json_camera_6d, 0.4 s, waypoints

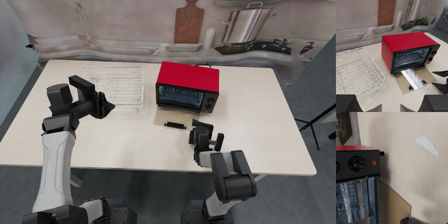R 127 76 967, 16 -43 89, -10 89 45, 70. L -230 -25 730, 53 -41 74, 83 40 -38, 30. Camera 892, 3 -57 -82
{"right": {"position": [0.127, 0.076, 0.967], "rotation": [0.982, 0.162, -0.099, -0.102, 0.889, 0.446], "gripper": 0.070}, "left": {"position": [-0.230, -0.025, 0.730], "rotation": [0.145, -0.819, -0.556, 0.835, 0.403, -0.376], "gripper": 0.030}}

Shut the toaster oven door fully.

{"right": {"position": [0.129, 0.062, 0.965], "rotation": [0.981, 0.163, -0.110, -0.100, 0.896, 0.432], "gripper": 0.071}, "left": {"position": [-0.230, -0.025, 0.729], "rotation": [0.137, -0.822, -0.553, 0.837, 0.395, -0.379], "gripper": 0.030}}
